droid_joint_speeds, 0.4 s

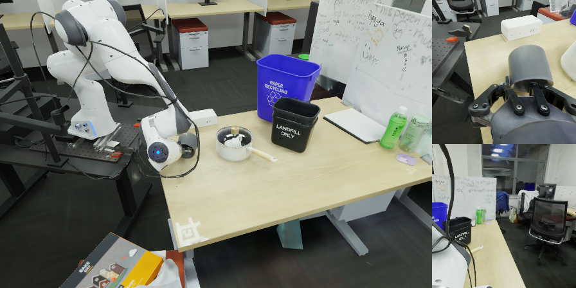R joints -42 37 11 -122 38 115 23, 422 -75 41, -7 80 -60, 100 9 -1, 40. Camera 769 -1012 815, -15 78 -60, 98 19 0

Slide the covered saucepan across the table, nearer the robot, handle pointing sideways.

[-0.03, -0.11, -0.11, 0.13, -0.09, -0.27, 0.06, 0.55]
